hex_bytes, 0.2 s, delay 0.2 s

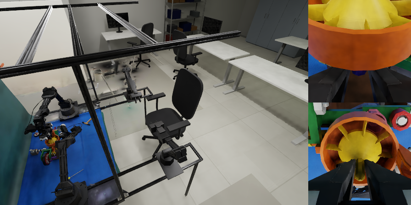R -829 984 757, -1 100 1, -24 -1 97, 9. L -824 1089 763, -74 25 -62, -65 -2 76, 18. Camera 1182, 0 63 77, 100 0 0

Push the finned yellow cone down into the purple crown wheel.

7F77FE7FE800800800FFF800800800800800800FFF
